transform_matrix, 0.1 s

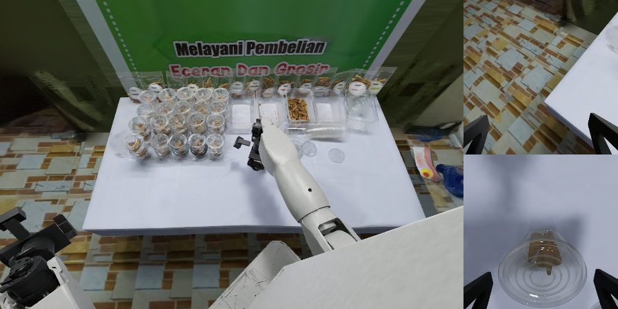R 439 -385 64, -1 0 -100, 45 -89 0, 89. L 603 281 308, 79 6 -61, -3 -99 -14, 89. Base. Head -43 60. Camera 183 3 912, 36 -33 -87, -68 -73 -1
right matrix: 0.891 0.455 -0.011 0.439 0.455 -0.891 -0.002 -0.385 -0.010 -0.003 -1.000 0.064; gripper: 0.089
left matrix: 0.610 -0.034 0.791 0.603 -0.135 -0.989 0.062 0.281 0.781 -0.144 -0.608 0.308; gripper: 0.089
base: 0.000 0.000 0.000
head: -0.752 1.052

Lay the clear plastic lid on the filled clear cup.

right matrix: 0.890 0.456 -0.010 0.440 0.456 -0.890 -0.002 -0.385 -0.010 -0.003 -1.000 0.064; gripper: 0.090
left matrix: 0.610 -0.033 0.792 0.603 -0.135 -0.989 0.063 0.281 0.781 -0.145 -0.608 0.307
base: 0.000 0.000 -0.001
head: -0.751 1.053
